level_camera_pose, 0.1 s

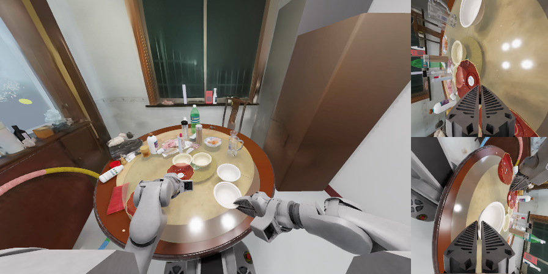R 141 524 304, -46 71 54, -48 -71 52, 9. L -151 537 431, -5 73 69, 4 69 -73, 2. Base. Camera 636, 0 50 86, 100 0 0
R535631326454571554452429552009 L462634358495573569504569427002 B500500500

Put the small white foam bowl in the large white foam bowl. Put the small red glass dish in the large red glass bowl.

R535631326453571553452429552008 L462634358495572569505569428000
